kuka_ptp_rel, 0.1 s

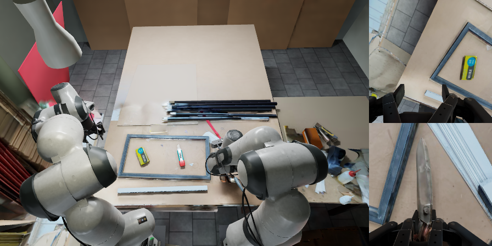R joints 10 7 -2 -159 1 166 -10, 377 -197 49, 0 1 -100, 28 -96 -1, 26. L joints 24 3 4 -121 0 114 1, 443 482 251, -16 -8 -98, 44 -90 0, 69. Camera -87 2 1205, 55 2 -83, 0 -100 -2

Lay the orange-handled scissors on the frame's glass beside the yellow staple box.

R: PTP_REL {A1 0.70, A2 -2.13, A3 0.22, A4 0.30, A5 -0.28, A6 -2.45, A7 0.54}
R: GRIP(0.0)
L: GRIP(69.1)
